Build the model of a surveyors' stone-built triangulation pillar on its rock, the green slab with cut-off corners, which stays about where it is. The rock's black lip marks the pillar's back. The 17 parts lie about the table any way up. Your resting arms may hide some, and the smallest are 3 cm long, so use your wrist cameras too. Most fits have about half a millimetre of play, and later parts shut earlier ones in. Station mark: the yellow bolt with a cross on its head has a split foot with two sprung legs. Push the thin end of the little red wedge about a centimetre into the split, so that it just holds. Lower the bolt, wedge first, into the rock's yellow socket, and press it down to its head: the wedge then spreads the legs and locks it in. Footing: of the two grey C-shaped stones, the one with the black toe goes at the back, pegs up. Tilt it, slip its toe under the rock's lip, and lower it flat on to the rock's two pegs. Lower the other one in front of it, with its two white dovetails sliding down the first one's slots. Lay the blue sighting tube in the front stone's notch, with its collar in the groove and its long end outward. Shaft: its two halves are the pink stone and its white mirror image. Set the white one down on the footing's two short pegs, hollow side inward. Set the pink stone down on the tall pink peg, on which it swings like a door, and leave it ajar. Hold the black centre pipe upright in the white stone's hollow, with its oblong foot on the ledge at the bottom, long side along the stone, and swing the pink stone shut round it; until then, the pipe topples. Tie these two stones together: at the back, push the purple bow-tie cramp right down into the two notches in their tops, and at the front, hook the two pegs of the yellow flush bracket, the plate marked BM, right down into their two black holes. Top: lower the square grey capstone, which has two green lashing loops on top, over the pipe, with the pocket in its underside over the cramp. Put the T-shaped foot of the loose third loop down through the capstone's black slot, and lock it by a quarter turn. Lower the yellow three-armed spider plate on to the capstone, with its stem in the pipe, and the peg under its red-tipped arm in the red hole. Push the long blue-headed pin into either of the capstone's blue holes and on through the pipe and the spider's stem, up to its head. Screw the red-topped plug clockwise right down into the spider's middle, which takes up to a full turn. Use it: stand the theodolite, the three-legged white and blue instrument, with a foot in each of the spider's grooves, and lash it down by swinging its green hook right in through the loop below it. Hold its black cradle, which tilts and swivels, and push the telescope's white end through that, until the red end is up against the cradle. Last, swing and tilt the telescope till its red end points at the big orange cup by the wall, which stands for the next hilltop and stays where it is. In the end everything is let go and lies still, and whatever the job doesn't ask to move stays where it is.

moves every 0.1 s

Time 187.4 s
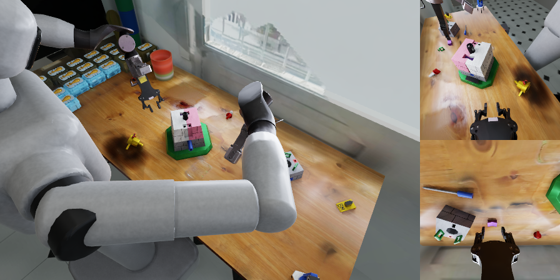C551 R544671378517597520425500566050e523591289 L443665421533583456418503443029e351581425

L498507500496497501500
L498508501497497501500
L498506500498498501500
L498503499
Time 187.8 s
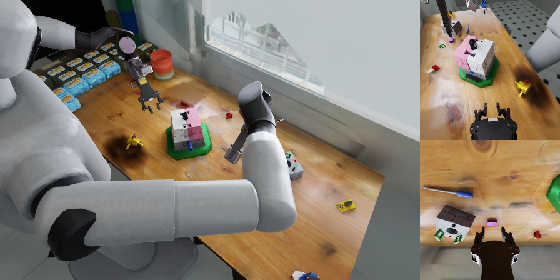C551 R544671378517597520425500566050e523591289 L442667422534582455420501440029e351582425

L500501498
L500501498
L500501498
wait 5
R501503500
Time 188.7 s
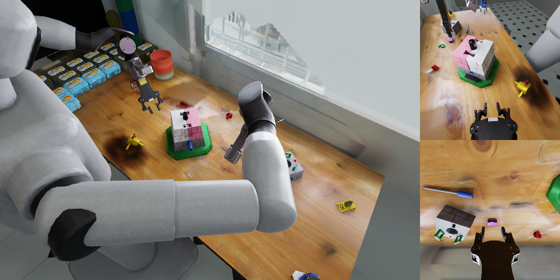C551 R544671378517596520425500566050e523591289 L442667421534582454420500440029e351582425

R501506500
R501508500500499500500
R500509500
R500506500
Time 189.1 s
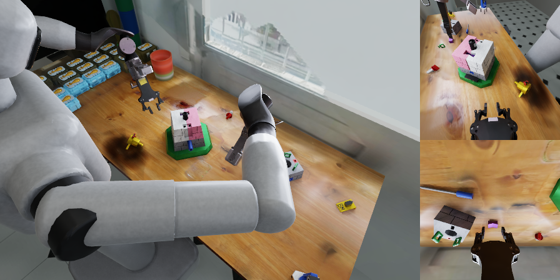C551 R545673378518596520424500565050e523592289 L442667421534582454420500440029e351582425

R500506500
R500507501
R500507501
R500507501
